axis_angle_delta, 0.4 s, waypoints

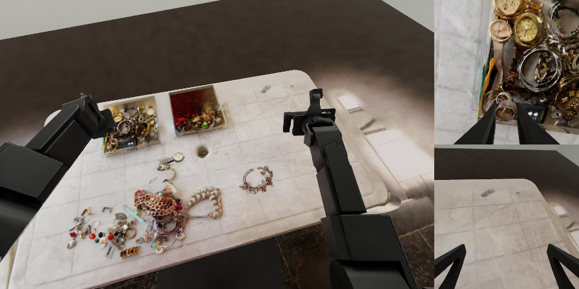R 616 -271 150, 86 -9 -50, -2 -99 15, 99. L 602 396 71, 22 7 -97, 43 -90 3, 23. Base. Camera 217 27 650, 50 -2 -87, -2 -100 1

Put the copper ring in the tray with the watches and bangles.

right position: 0.0 0.0 0.0; gripper: 9.9
left position: 1.7 0.0 -1.9; rotation: 0.23 -0.37 0.90 2.2; gripper: 1.8
